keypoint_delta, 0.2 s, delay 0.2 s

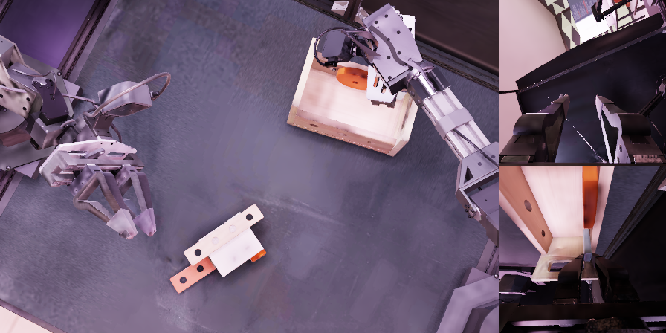R 263 1116 353, 34 93 -11, 29 1 96, 12. L -128 781 73, 66 -18 -73, 42 90 15, 33. Camera 1212, 0 98 18, 100 0 0

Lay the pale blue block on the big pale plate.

R490422474479507512470508489 L500500500502504500498496499
